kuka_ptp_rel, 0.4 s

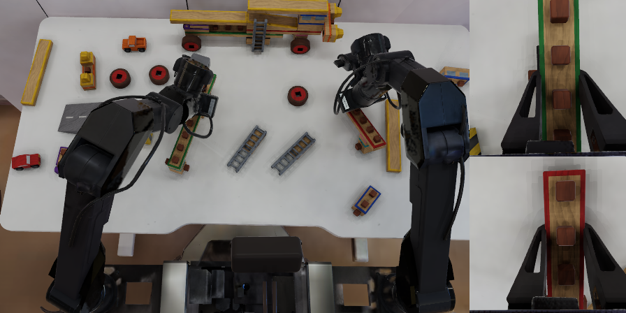R joints 8 140 -99 39 2 -10, 446 -260 32, 16 5 -99, 33 -95 0, 31. L joints -28 130 -74 -3 7 -8, 449 112 68, 56 -18 -81, -31 -95 -1, 31. Camera -1 33 954, 32 0 -95, 0 -100 0

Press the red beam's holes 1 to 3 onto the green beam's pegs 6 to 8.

R: GRIP(0.0)
L: PTP_REL {A1 0.30, A2 0.60, A3 0.68, A4 -1.25, A5 -0.14, A6 0.20}
L: GRIP(0.0)
